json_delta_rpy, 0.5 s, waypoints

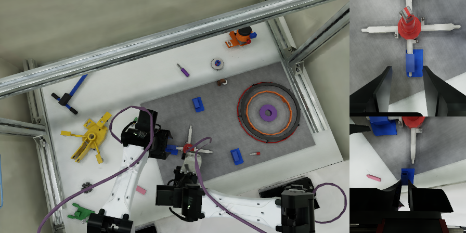R 150 75 59, 30 0 -95, -43 -89 -13, 17. L 300 77 71, -4 -21 -98, -91 41 -5, 50. Camera 233 70 956, 18 -5 -98, -28 -96 0

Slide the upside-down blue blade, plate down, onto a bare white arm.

{"right": {"position": {"x": -5.7, "y": -16.7, "z": -22.1}, "rotation": {"roll": -6.8, "pitch": 3.3, "yaw": 2.2}, "grip": 0.00}, "left": {"position": {"x": 0.9, "y": 6.2, "z": -5.3}, "rotation": {"roll": 2.9, "pitch": 1.1, "yaw": 1.1}, "grip": 0.57}}
